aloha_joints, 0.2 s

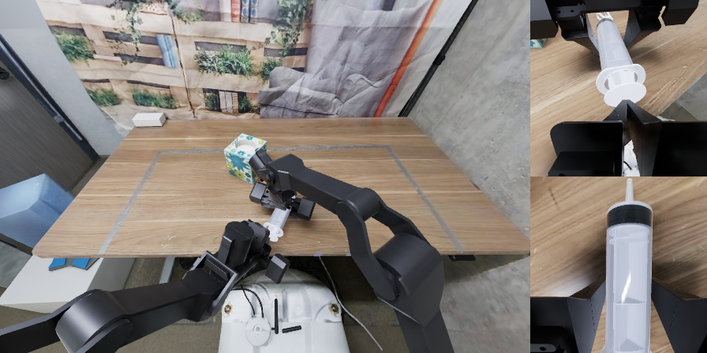R joints 31 135 111 -56 15 55, 442 -28 25, 27 -13 -95, -42 -91 0, 43. L joints -33 98 31 31 3 2, 333 25 30, 65 -48 -59, -60 -80 0, 0. Camera 95 23 554, 68 1 -73, 0 -100 -1
[-0.575, 1.716, 0.541, 0.548, 0.052, 0.038, 0.00, 0.545, 2.355, 1.935, -0.985, 0.256, 0.960, 0.50]

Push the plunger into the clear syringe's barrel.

[-0.568, 1.739, 0.562, 0.559, 0.066, 0.051, 0.00, 0.545, 2.357, 1.930, -0.979, 0.250, 0.954, 0.00]
